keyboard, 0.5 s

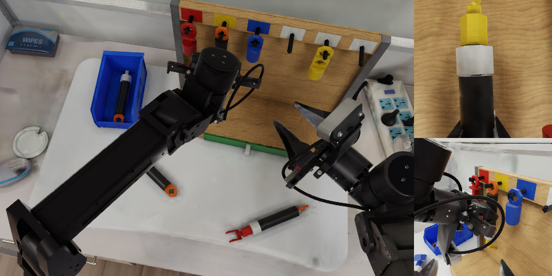R 136 525 274, -67 1 74, 74 3 67, 49. L 27 584 441, 19 44 88, -97 -2 22, 24. Camera 817, 0 91 41, 100 0 0

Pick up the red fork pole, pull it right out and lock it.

R> x1 L> r1 z20
